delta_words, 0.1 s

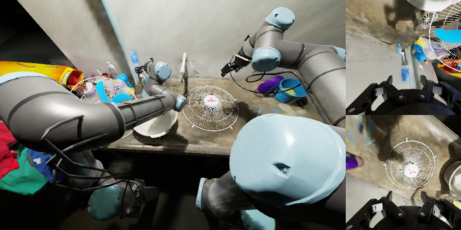R 298 475 554, -14 94 30, -92 -1 -40, 88. L -212 498 676, -50 45 74, -85 -7 -53, 87. Camera 772, -4 86 51, 100 5 0

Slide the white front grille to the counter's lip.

R left 58 down 75 away 65 tipnear 2 ccw 7 tipright 1 L open 1
